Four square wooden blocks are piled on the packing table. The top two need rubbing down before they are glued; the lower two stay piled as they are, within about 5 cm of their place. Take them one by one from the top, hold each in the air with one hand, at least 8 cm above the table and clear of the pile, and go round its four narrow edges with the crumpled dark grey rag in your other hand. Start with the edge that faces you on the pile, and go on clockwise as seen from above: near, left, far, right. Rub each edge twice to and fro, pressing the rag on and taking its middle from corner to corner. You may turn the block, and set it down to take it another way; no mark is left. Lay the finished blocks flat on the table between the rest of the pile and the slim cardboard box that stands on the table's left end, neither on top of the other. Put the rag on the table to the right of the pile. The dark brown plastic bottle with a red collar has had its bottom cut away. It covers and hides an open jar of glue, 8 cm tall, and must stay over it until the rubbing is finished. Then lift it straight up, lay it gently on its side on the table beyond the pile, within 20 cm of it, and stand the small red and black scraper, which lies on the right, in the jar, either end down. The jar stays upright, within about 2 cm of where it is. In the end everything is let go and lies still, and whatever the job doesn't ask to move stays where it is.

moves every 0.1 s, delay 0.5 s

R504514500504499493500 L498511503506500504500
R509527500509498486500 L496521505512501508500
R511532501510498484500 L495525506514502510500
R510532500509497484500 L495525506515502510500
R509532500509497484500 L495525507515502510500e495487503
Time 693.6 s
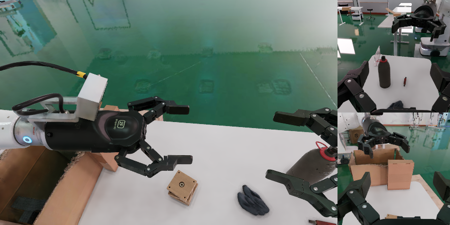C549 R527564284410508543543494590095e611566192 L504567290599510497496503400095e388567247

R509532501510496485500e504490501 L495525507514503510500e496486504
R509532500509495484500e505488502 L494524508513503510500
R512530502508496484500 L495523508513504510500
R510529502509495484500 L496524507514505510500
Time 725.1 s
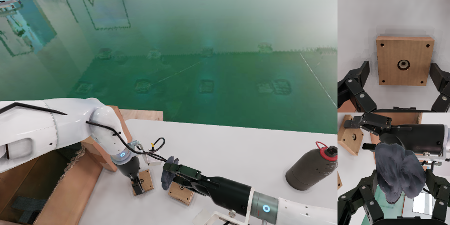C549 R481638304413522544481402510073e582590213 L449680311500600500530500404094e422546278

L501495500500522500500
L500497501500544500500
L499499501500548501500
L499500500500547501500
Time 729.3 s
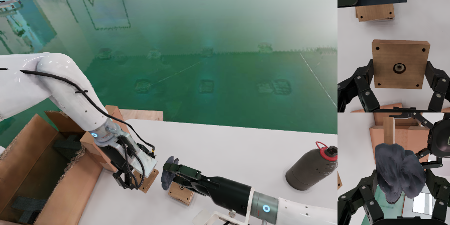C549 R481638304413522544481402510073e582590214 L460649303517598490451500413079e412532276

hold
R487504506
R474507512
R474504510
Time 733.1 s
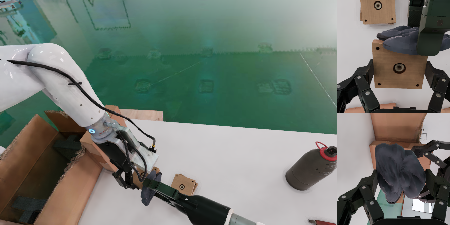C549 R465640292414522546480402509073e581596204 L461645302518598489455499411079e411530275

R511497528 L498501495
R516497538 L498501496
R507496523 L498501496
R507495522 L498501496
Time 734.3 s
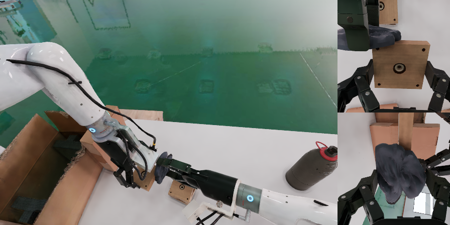C549 R475641310413522544480403510073e575591219 L462646302519598490457499410079e411531276

R498499499 L483525513502482506490
L484524511502483507490
L487524511502483507490
L488523511503483506490
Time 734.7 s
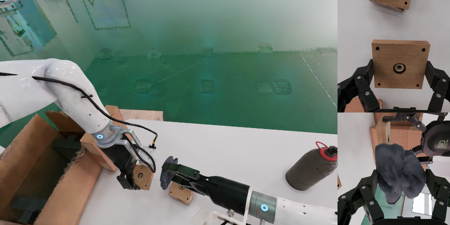C549 R481639304413522544480402509073e582590214 L456656305513599492481494402079e413534276

L489527509503484506490
L490528508503487505490
L493519506502492503490
L493514506502498502490
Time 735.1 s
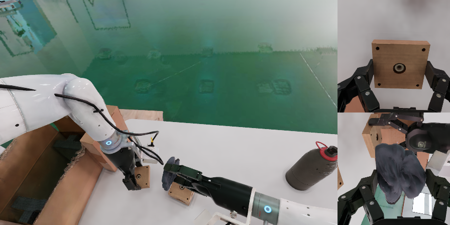C549 R482639303413522544480402509073e583590213 L452665309507600495509495401079e416539277

L494515507
L494511505
L494506506
L494504507
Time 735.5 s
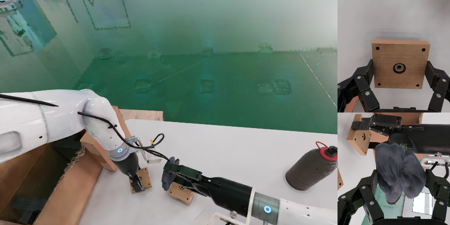C549 R482639303413522544480402509073e583590213 L450676310502600498530498405079e421544278

L494503506501500501517
L495501506501500501517
L495500505501499501514
L494500504
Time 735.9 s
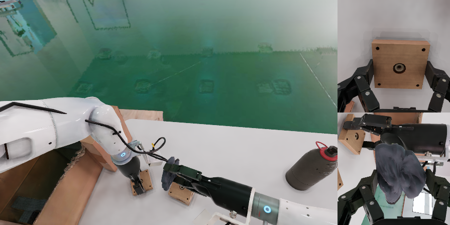C549 R482638303413522544481402510073e583590213 L450680310501600498531498405079e422547278

L494500505
L494500505
L495500503
L498496501501502501500
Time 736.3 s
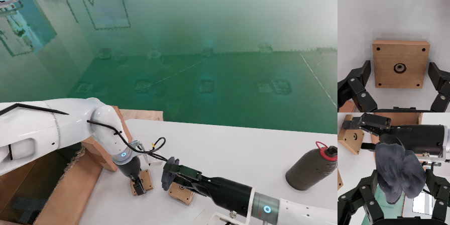C549 R482638303413522544481402510073e583590213 L450681310501600499531498405092e423548278

L500493499
L502491501501502500500
L500492501
L500492500500502500500
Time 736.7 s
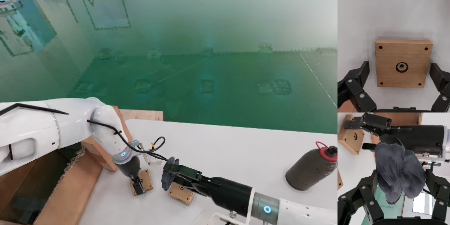C549 R482638303413522544481402510073e583590213 L449681311500600499532499405094e423547278

L500492500
L501492500500502500500
L500495501500523500500
L499498501501544500500
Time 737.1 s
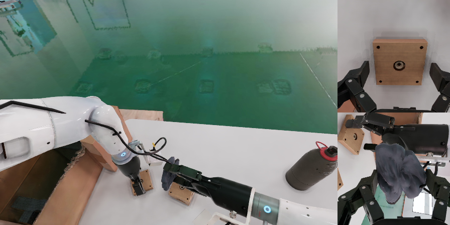C549 R482638303413522544481402510073e583590213 L450679310500600500529500404094e422546278

L499499501501548500500
L499500502500548500500
Re502497504 L499500502500547500500
Re502496504 L500500500500547500500
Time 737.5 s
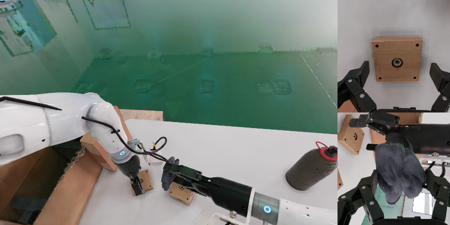C549 R482638303413522544481402510073e583590213 L450676310500600499519499402094e421544279

R503501501 L500500500500548500500
R503501501 L498500500500548500500
L498500500500526500500
L498500501500505500500
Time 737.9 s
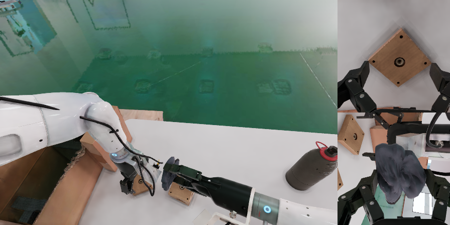C549 R481638303413521544481402510073e583590213 L450676310500600500448500415094e420544278

hold
hold
hold
hold
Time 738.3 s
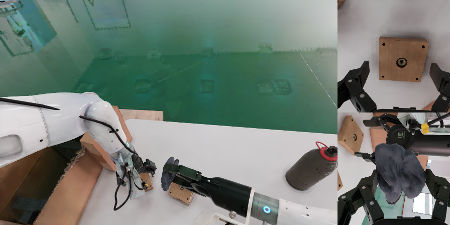C549 R481638303413521544481402510073e583590214 L450676310500600500406500467094e420545278

L498501499507499504500
L497501498514499507500
L500508501510503504500
L500515506504503501500
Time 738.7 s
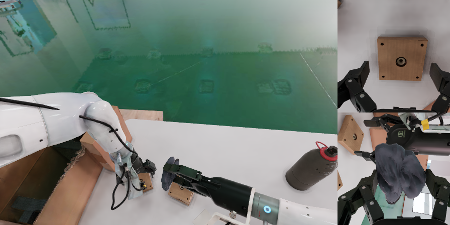C549 R482638303413521544481402510073e583589214 L450676310500600500405500469094e420545278

L499514503
L501509500
L501504502500500499460
L501501501500501500460
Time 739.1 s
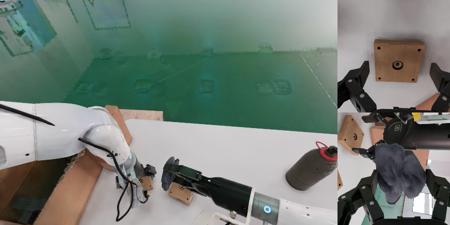C549 R482638303413521544481402510073e583589214 L449677309494599510406498466094e419543278

L501500501500500500460
L501500501500500500460
L500500501500500500460
L501500500500500500460
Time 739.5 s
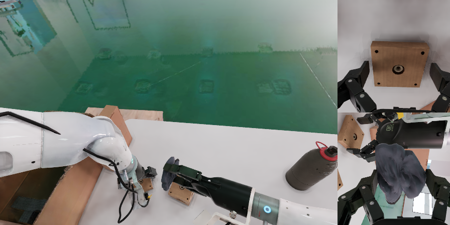C549 R482638303413521544481402510073e583589214 L449681310494599512405498467089e420545278

L502484499500495498490
L503469498499489497490
L504466501498484496490
L505472499497482495490
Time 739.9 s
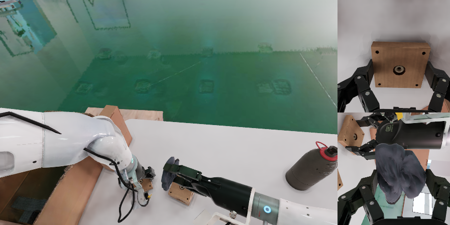C549 R482638303413521544481402510073e583589214 L449682310494599512405498467079e419545278

L506474497496482496490
L507473497496482496490
L511471496496482496490
L511471495496482496490
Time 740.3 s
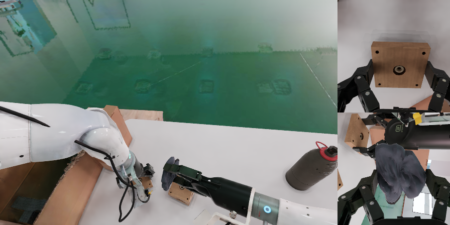C549 R482638303413521544481402510073e583589214 L450674309496599510409500458079e418541278

L513470495496482497490
L513470494496482497490
L516469492495482497490e502490500
L517469491495482497490e504490501
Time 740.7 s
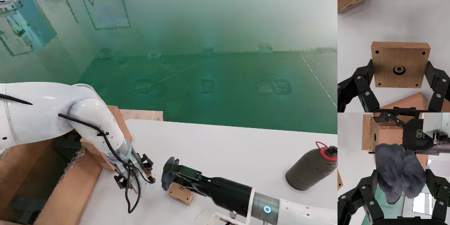C549 R482638303413521544481402510073e583589214 L453663307500600503424502435079e416535277

L511482495497491499490
L504493499
L501499500
hold
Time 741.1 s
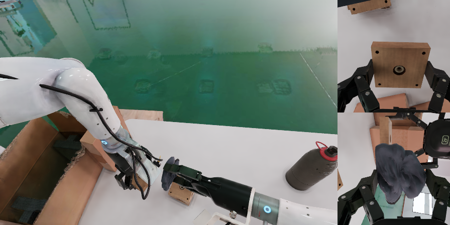C549 R482638303413521544481402510073e583589214 L458651304505600497445500417079e416529277

hold
hold
hold
R487503507
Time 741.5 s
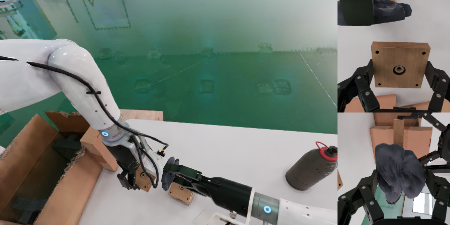C549 R482638303413521544481402510073e583589214 L461645302506600494455498411079e417527278

R474506514
R473502510
R483501505
R489503505
R490500499
R492498494
R489498483 L502499499
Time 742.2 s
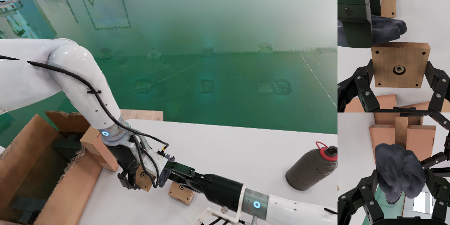C549 R476640307413522545481402510073e579590217 L462645302507600494455498411079e417527278

R483498472 L502500500
R478499464 L503500500
R478500463 L503499500
R482499469 L503499501
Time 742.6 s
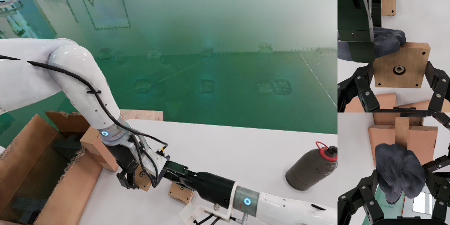C549 R473641308413522545480402509073e576591218 L461645302506600494455498411079e417527278

R482499470 L504499502
R481499468 L504499502
R493499490 L503499501
R506499515 L503500501
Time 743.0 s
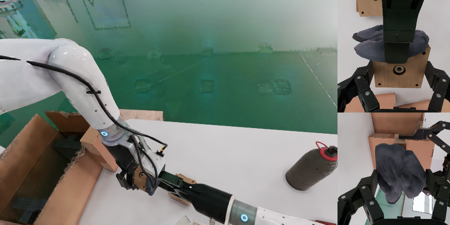C549 R469641299414522546480402509073e580593210 L460645302505600494455497411079e417527278

R506497519 L502500500
R507496523 L500500496
R509495527 L499500496
R514495537 L500500496
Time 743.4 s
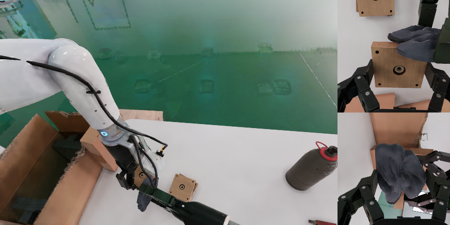C549 R464641289413522545480402510073e582595204 L460645302506600494455497411079e417527278

R506494522 L500501495
R505494522 L500501496
R509495528 L499501497
R507494524 L500501497
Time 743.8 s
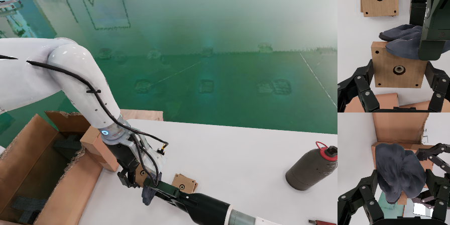C549 R468642296413523544480403510073e580594209 L461645303506600495455499411079e417527278

R491493495 L500501497
R481494474 L499501497
R484495477
R483497475 L502500501
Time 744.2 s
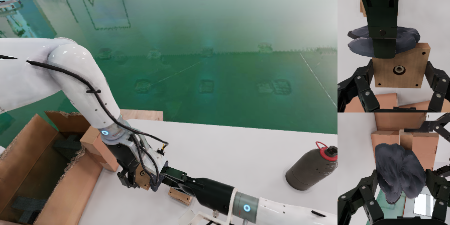C549 R473643306413523544479403510073e577592216 L461645303506600495455498411079e417527278

R480497468 L502500502
R475498459 L502500502
R483499473 L503500503
R483499474 L503500503
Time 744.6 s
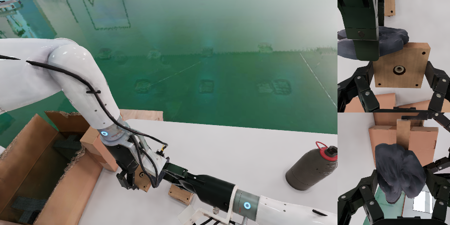C549 R473641306414522546480403510073e578592215 L461645302506600494455497411079e417527278

R480498468 L503499502
R482498471 L502499502
R496498499 L502499502
R507498521 L503499503
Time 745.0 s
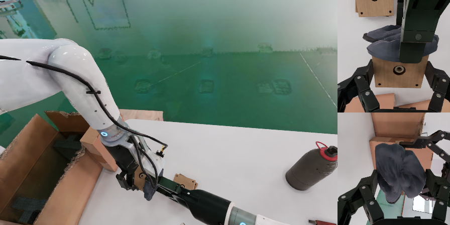C549 R467641296414522546480402510073e581594207 L460645301506600494455497411079e417527278

R505497518
R508496522 L500500496
R510496528 L499501495
R515495538 L499501495
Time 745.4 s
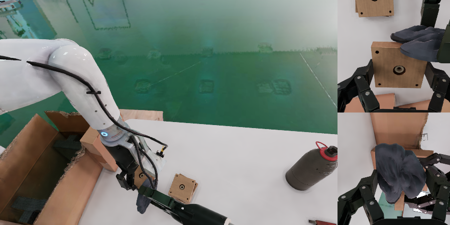C549 R464641289413522545480402510073e582595203 L461645302506600494455497411079e417527278

R506494523 L498501495
R505494522 L498501495
R508495528 L498501495
R507494524 L498501495
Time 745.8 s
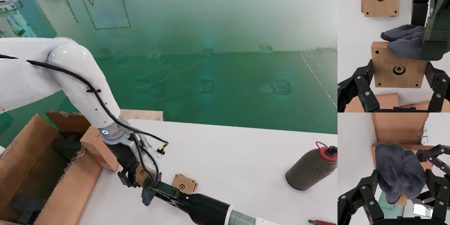C549 R468642296413523543480403510073e580594209 L461645304507600495455499411079e417527278

R503491501 L496507505501508500490
R504491487 L494513516503516500490
R517493484 L491515521503517501490
R530498486 L487514520503515502490
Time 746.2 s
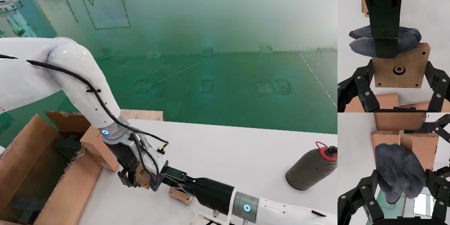C549 R473643306413523544479403510073e577592217 L461645304507600495455499411079e417527278

R527497490 L489511514502510502490
R525496489 L489511513502511503490
R529496488 L488512516503514503490
R527499490 L489511513502511502490
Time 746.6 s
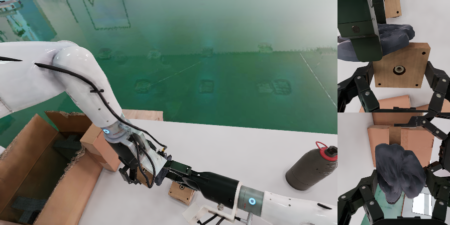C549 R477640307413522544480402509073e578590218 L462648308508600497442502419079e418529278

R526498490501500500490 L488511512502511502490
R529497488 L489513513503514503490
R527499491 L489511510502511503490
R526497490 L489511510502511503490
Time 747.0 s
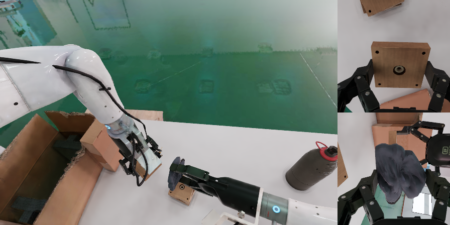C549 R488639303413522544480402509073e585588214 L461652315507600499427505432079e421532279

R530494489 L488512512502514503490
R528497492 L489511509502511503490
R526496491 L490510508502511503490
R528495489501500500490 L489512509502514503490
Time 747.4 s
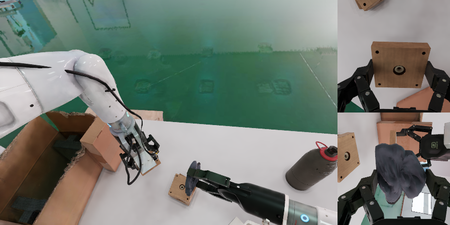C549 R500639298413522544480402509073e589586211 L460655320507600502415507447079e424536280

R525496491 L488511508502511503490
R512496496 L489511508502513503490
R501497499 L489513510503517504490
R498498500 L489515509503518504490
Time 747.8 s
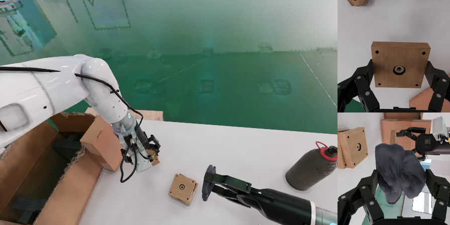C549 R512638294413522544480402509073e592584210 L459659325506600504407507464079e426538280

R498498500 L489515508502518504490
R497498500 L488515507503518505490
R497498500 L490515506503518505490
R498499500 L489519504502514504490
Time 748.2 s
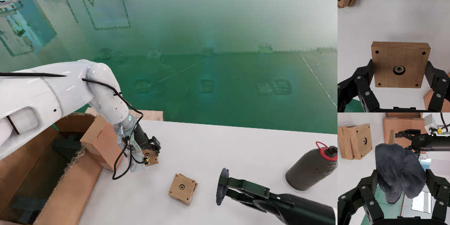C549 R520638292413522545479403508073e593583211 L458663329506600507401507484079e428541280

L488520504501508504490
L490518502500507503490
L492515501500505503490
L492509499500502502490
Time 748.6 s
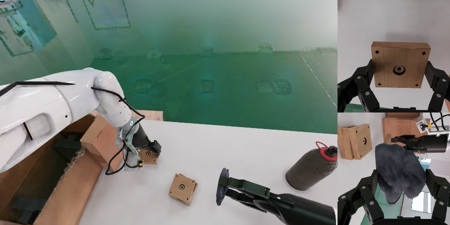C549 R520637292413522545479402508073e593583211 L458668334505599511401503512079e431545280

L493508498
L490509498
L490510497
L492509498
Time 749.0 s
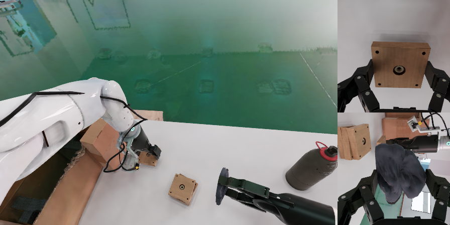C549 R520637292413522545480402508073e593583212 L456675336504599512403501526079e434550280

L492508498
L492508497
L492507497
L492505497499500502516
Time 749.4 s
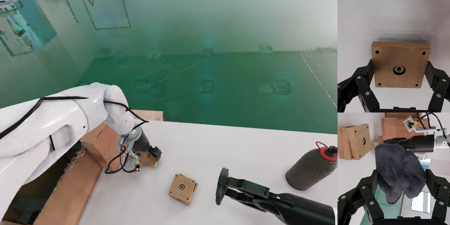C549 R520637292413522545480402508073e593583212 L456678336504599513404501527079e435553279

L492502497499500502516
L492502496499500502514
L491502496499501503505
L490502497
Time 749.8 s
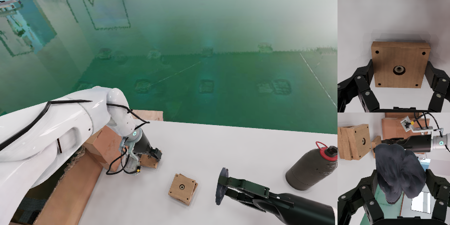C549 R520637292413522545480402508073e593583212 L456680336504599513404501527079e437555279

L493501498e496501499
L496501498e495501499
L498501499e495500500
Le495500500
